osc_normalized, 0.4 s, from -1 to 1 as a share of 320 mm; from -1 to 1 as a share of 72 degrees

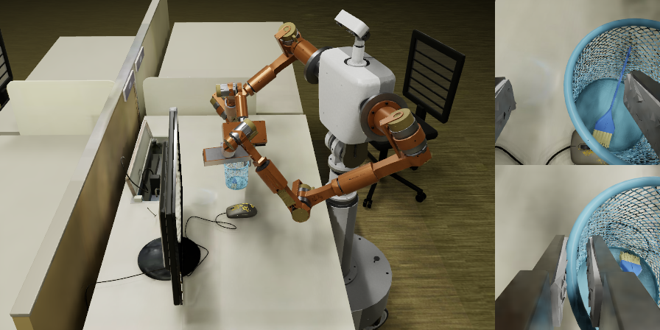R 384 34 198, 15 69 -71, 98 -18 3, 8. L 468 32 224, -14 -69 -71, -98 17 3, 48. Camera 914 1469 1237, -29 -77 -56, -94 35 0

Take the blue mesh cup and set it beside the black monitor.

[0.000, 0.000, 0.000, 0.000, 0.000, 0.000, 0.96, -0.020, -0.046, -0.053, 0.001, 0.007, -0.007, -0.10]
